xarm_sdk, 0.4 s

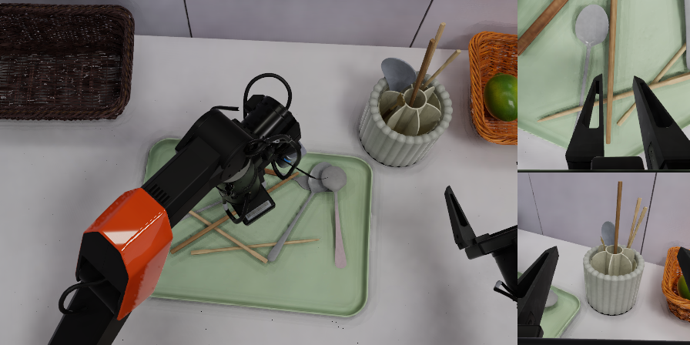R 314 -249 235, 92 38 7, 38 -93 1, 96. L 327 58 74, 6 -8 -99, -80 -60 0, 24. Camera 71 27 925, 33 2 -94, 5 -100 0
right.set_servo_cartesian([313.7, -248.6, 235.1, 11.4, -85.9, -169.2])
right.set_gripper_position(844)
left.set_servo_cartesian([327.3, 58.2, 73.8, -179.8, -5.8, -53.5])
left.set_gripper_position(210)

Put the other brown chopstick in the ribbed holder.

right.set_servo_cartesian([313.8, -248.8, 235.3, 11.2, -85.8, -169.0])
right.set_gripper_position(846)
left.set_servo_cartesian([325.7, 62.6, 64.3, -179.7, -2.2, -54.0])
left.set_gripper_position(209)
